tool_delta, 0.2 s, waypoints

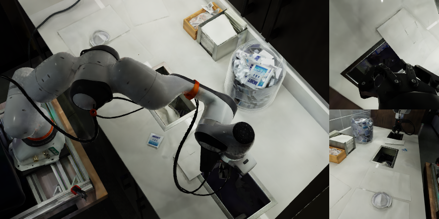R 210 1435 541, -7 100 7, 8 -6 99, 56. Camera 1484, 0 88 48, 100 0 0

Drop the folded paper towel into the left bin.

R528527502503496470501
